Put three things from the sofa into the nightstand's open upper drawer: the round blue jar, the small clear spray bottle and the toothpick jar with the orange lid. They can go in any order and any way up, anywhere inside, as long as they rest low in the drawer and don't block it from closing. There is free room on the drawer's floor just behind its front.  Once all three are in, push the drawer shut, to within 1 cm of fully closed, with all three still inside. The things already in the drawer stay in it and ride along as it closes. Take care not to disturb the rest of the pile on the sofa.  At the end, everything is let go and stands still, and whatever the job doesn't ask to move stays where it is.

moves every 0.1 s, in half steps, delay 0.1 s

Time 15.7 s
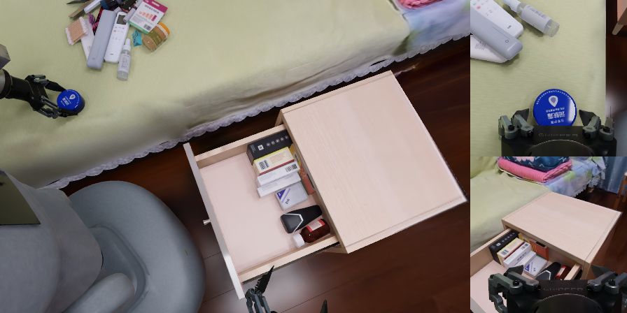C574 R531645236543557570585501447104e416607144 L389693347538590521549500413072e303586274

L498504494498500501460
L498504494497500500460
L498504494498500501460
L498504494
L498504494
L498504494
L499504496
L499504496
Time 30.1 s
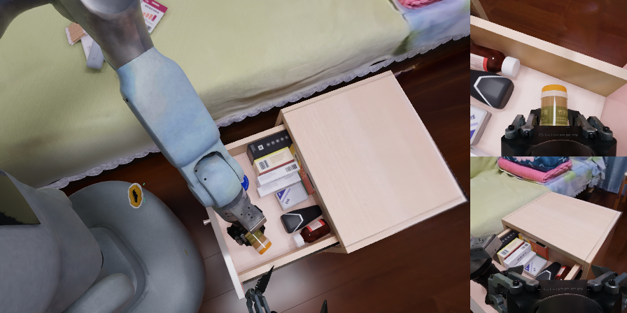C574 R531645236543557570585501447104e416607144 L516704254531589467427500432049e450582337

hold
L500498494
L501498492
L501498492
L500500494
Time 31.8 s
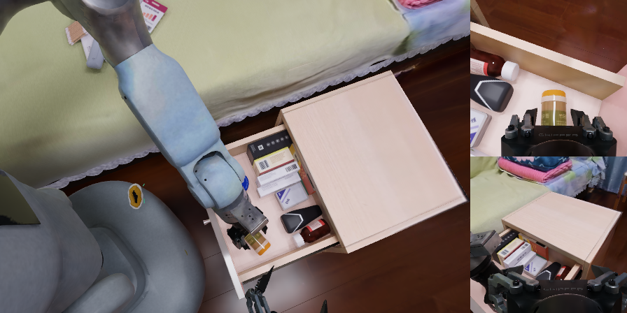C574 R531645236543557570585501447104e416607144 L515700253530590467427500432053e449580338

L498378510499478498500e487426537
L490370522500456497500
L457390539499452498500
L435408553499452498500e443456556
L418450580499450498500e437462556
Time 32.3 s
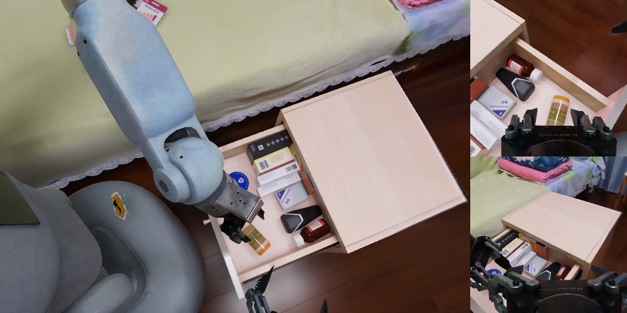C574 R531645236543557570585501447104e416607144 L512673260540589478452500413053e442569349

L410478589502452499500
L398506599500448503500
L400508590498450501500
L400512592500448503500
L400512592498448504500e429494531
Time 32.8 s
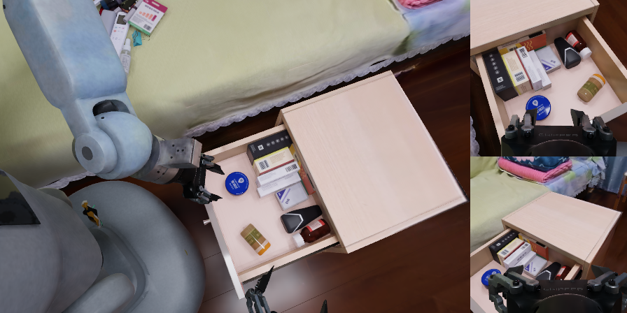C574 R531645236543557570585501447104e416607144 L493668285547588499497501400053e423567361

L403512593498448501500e430484528
L404510600501448502500
L401510597500448503500
L403510595500448503500
L404510594500448503500e424476515
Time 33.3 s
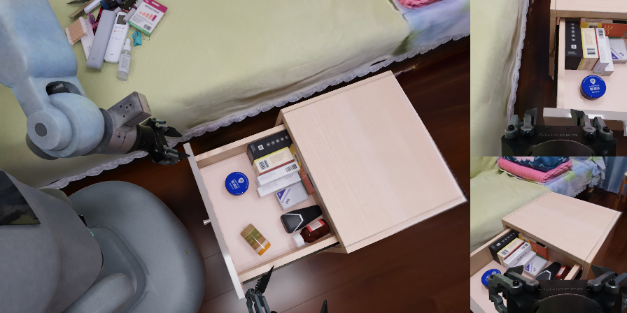C574 R531645236543557570585501447104e416607144 L468671312541588523548500412053e400566368

L404512594498448501500e428468511
L408508599500448500496
L405508601501446502500
L407508600501446502500
L405508599501446502500
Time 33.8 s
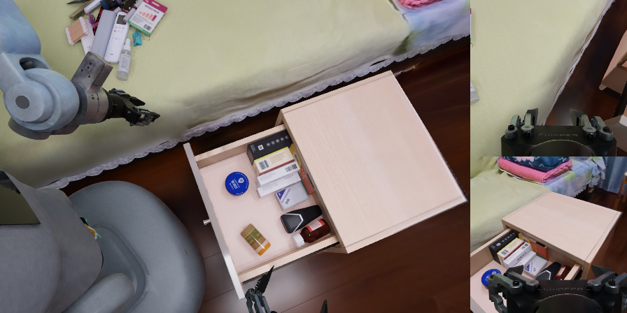C574 R531645236543557570585501447104e416607144 L449673334529588537580500440050e380562369

L407510600500446500500
L409508600500446500500
L421506593500450500500
L435502584502456499500
L454500560502470499500
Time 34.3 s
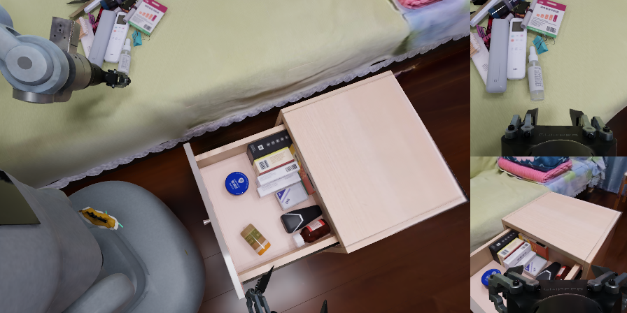C574 R531645236543557570585501447104e416607144 L426675360507589546599500484050e357560365

L470500539503480500500
L487500519500492500500
L495500507
L497498503
hold
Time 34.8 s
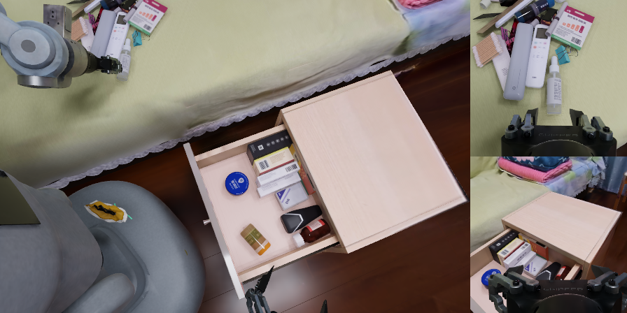C574 R531645236543557570585501447104e416607144 L422676365504589546600500492050e352559363

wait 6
L502518509
L504536517
L505554530
L503564534
L502556533
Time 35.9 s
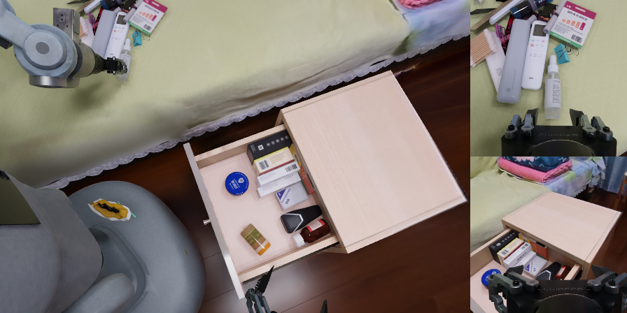C574 R531645236543557570585501447104e416607144 L423684369505589546600499492050e355561365

L498544525e536508512
L500530518e532502510
L497520515
L498512510503498500460
L498508504501498502460
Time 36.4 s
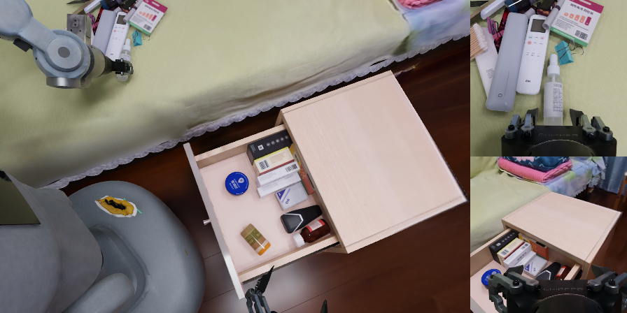C574 R531645236543557570585501447104e416607144 L423691373504588546600499493045e361562366

L497506500498500501460
L498504501500500500473
L498504501500500500473
L498504501500500500473
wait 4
L500484500501510502490
L500464497501518502490
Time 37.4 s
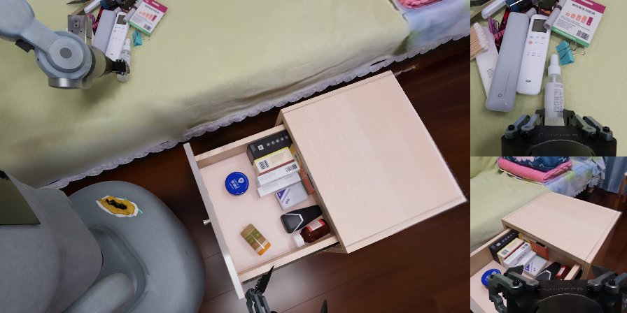C574 R531645236543557570585501447104e416607144 L423691373504588547600500492028e360562366

L508428485498530501490
L516402476497540503490
L544398453498548501490
L567406430500554500490
L584438408497556500490
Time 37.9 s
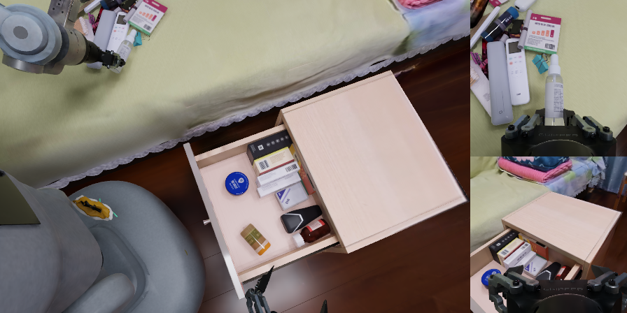C574 R531645236543557570585501447104e416607144 L431670364519589541589503454028e349554362

L591466400498556501490
L598486396498558501490
L598496396498558501490
L595500396498558501490
L594500394498558504490
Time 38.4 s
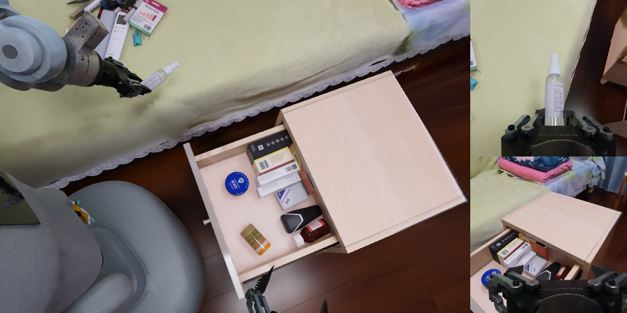C574 R531645236543557570585501447104e416607144 L451666341533590528560503420028e365551367

L594500397498558504490
L598500402498556501490
L596500403498556501490
L598500402498556501490
L599500403500556500490
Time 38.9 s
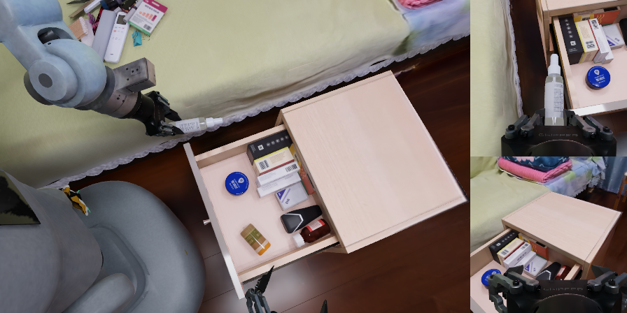C574 R531645236543557570585501447104e416607144 L474666314539592507512502401028e396549369

L600498405501554502490
L600500405501554502490
L605498404500556500490e612490453
L600514408498556501490
L601530412498554501490
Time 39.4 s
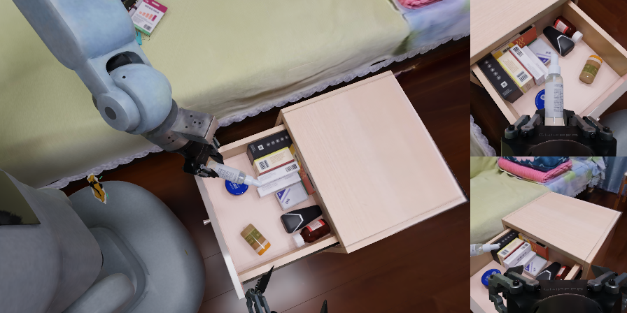C574 R531645236543557570585501447104e416607144 L496666288535593486461500408027e425548360

L582568430500534500490
L569598442500518500490e589564435
L534624463500508503490e562586450
L520634486
L502620499
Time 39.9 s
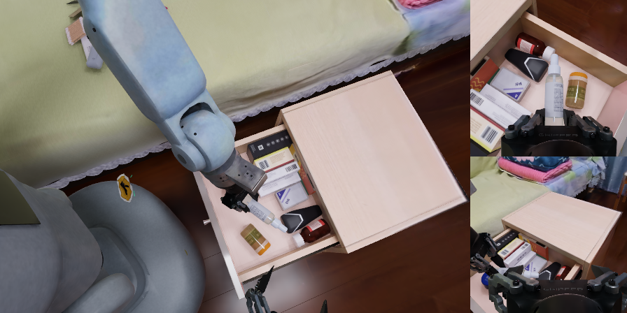C574 R531645236543557570585501447104e416607144 L512686273531592477440500420027e446559346

L496596498
L498562501
L500540500
L502524499
L502520499e496522498
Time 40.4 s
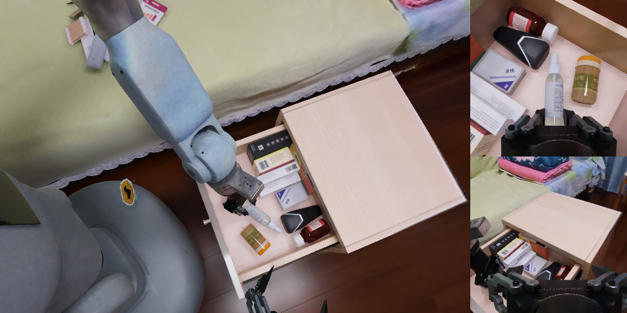C574 R531645236543557570585501447104e416607144 L512704273530593478441500419027e448572342

L499516498500500500515e494518500
L500510497500500500515
L502504499500500500513
L502502499500500500505
hold
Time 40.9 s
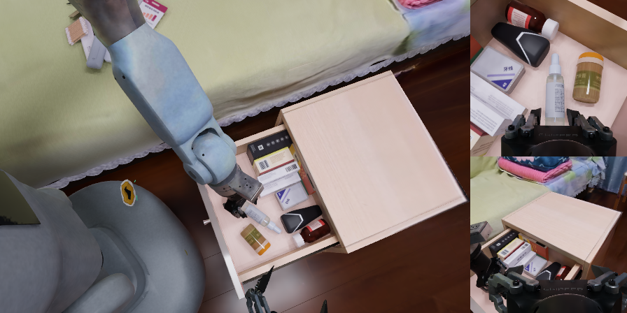C574 R531645236543557570585501447104e416607144 L512706273530593478441500419041e448575342

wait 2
L500482497
L500464497
L503426500499500496500
L500400503
L487378503495498491500
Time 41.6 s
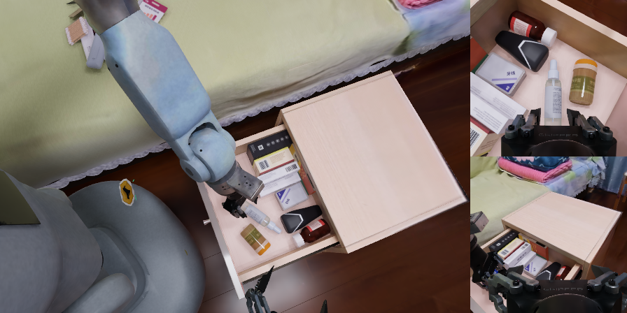C574 R531645236543557570585501447104e416607144 L512697273530593478441500419041e445569345

L476370499490496485500
L433396502489494483489
L401420497490494485489
L367460495490496488477
L360484493488498486483
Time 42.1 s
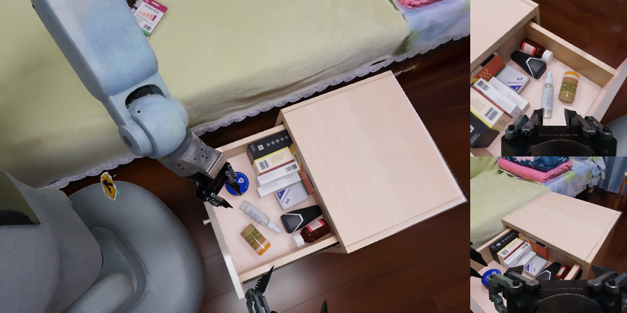C574 R531645236543557570585501447104e416607144 L499672274544586474446502416030e429558358

L364528497489496493482e401538541
L376558502490496495490e420552526
L427574510494498500494
L465580514
L515552521
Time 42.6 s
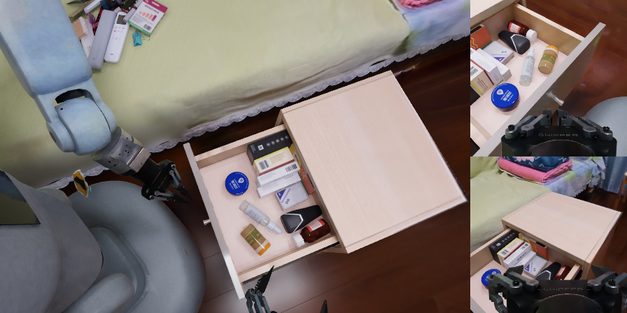C574 R531645236543557570585501447104e416607144 L475683276550581469448500415008e412565366

L529532522
L547510521e533484490
L551502520e538478489
L566498528
L586496540
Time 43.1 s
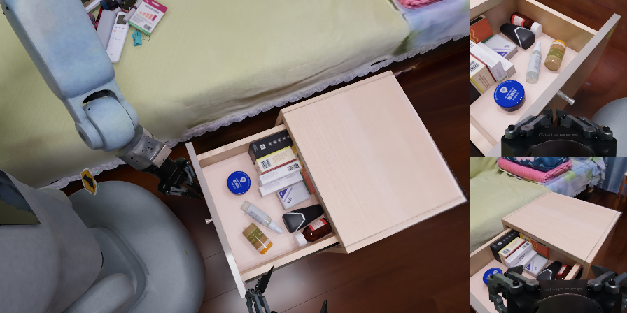C574 R531645236543557570585501447104e416607144 L482687279548581468447498415007e418565364

L603494547503498495500
L607494549503498495500
L605494547
L604494546
L604494546
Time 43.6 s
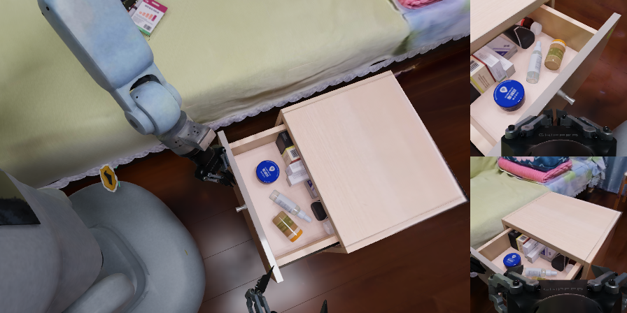C574 R531645236543557570585501447104e416607144 L503688287549581468447498415007e425563360

L604494546
L604494546
L603494547
L590494542
L578494536
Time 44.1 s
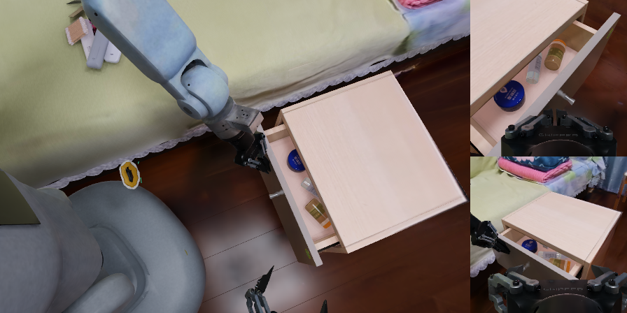C574 R531645236543557570585501447104e416607144 L525687296549581468447499415007e433564356

L556496526
L544496521e508516494
L531498515e502516496
L530498514
L519498510
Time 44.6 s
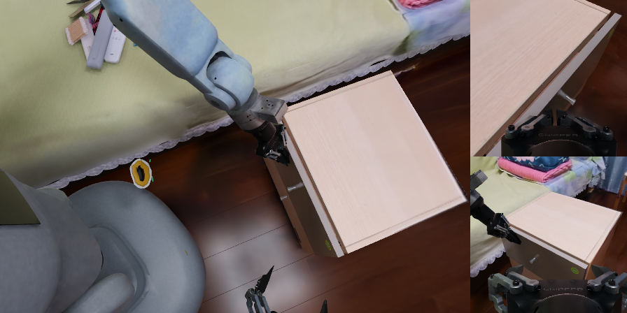C574 R531645236543557570585501447104e416607144 L536687300550581469448499415007e437566353

L511496507
L505498503
L504498502
L504498502
L504498502
L504498502
L504498502
L504498502
L503498503
L503498503
L487492498
L472486495
L441470489498500501517
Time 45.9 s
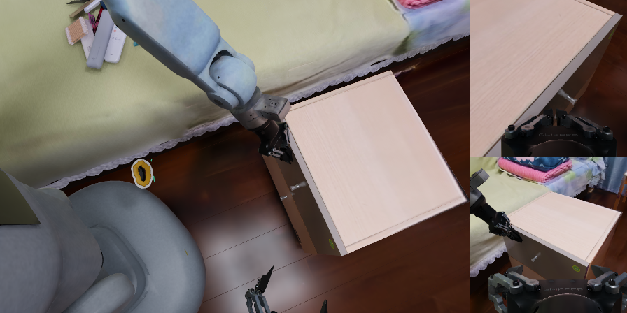C574 R531645236543557570585501447104e416607144 L536686301551581470448501414007e435565354

L420458486498500501517
L417446489498502501540
L421444491498502501536
L442454497500502503538
L455470496500502503522
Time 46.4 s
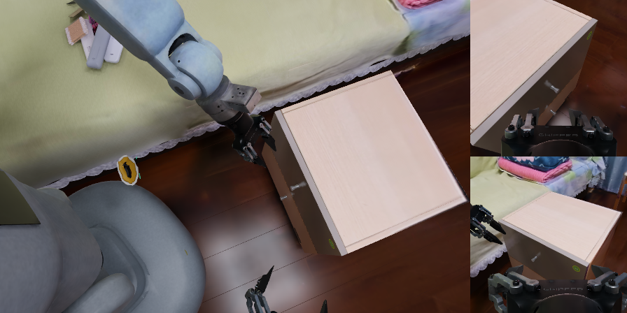C574 R531645236543557570585501447104e416607144 L522675300551581470449501414053e425557361

L476486497498500501511e475496511
L486500499e485506507
L493502495
L493502495
L493502495
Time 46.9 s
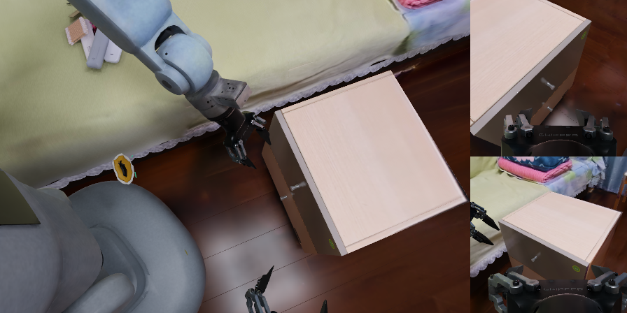C574 R531645236543557570585501447104e416607144 L518672300551581470449500414069e421555363

L493502498
L493502498
L496502498
L495502497
L495502497
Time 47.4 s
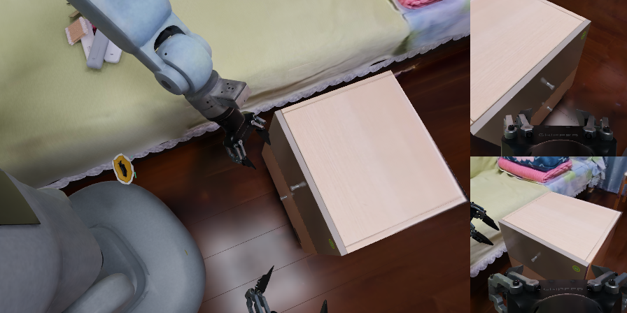C574 R531645236543557570585501447104e416607144 L518672300551581470449500414069e421555363

L495502497
L496502498
L496502498
hold
hold
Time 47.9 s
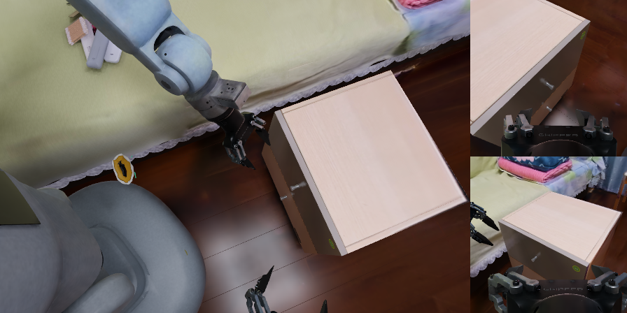C574 R531645236543557570585501447104e416607144 L518672300551581470449500414069e421555363

hold
hold
hold
hold
hold
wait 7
done
